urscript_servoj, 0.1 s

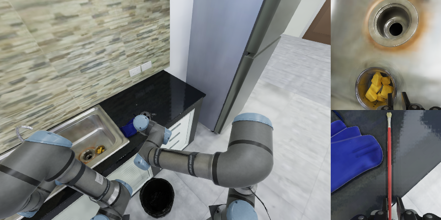R joints -31 -106 -104 -48 68 59, 509 99 52, 42 -2 -91, -4 -100 0, 16. L joints -22 -112 -129 -17 75 103, 380 687 -121, 32 8 -94, -57 -78 -26, 16. Camera -53 5 872, 68 -3 -73, -8 -100 -3
servoj([-0.5336, -1.8431, -1.8176, -0.8357, 1.1887, 1.0282]) # right
rq_move(209) # right
servoj([-0.3916, -1.9489, -2.2528, -0.3050, 1.3042, 1.8008]) # left
rq_move(208) # left

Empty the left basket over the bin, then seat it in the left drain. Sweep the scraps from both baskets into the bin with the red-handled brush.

servoj([-0.5548, -1.8879, -1.8096, -0.7898, 1.1937, 1.0058]) # right
rq_move(210) # right
servoj([-0.4159, -2.0101, -2.2440, -0.2332, 1.3199, 1.7261]) # left
rq_move(210) # left
